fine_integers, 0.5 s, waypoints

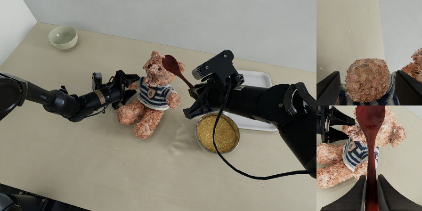R 370 -73 228, 46 55 -70, 76 -65 -1, 12. L 449 137 69, 78 -52 -36, 31 -19 93, 61. Camera 101 -42 628, 45 11 -88, 25 -97 0
37036,-7277,22818,-23764,-10946,-9982,1218,44863,13745,6920,17547,9521,6384,6121

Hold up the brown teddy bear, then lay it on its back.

37059,-7266,22819,-23768,-10953,-9986,0,45252,13725,6549,17613,9653,6421,4822
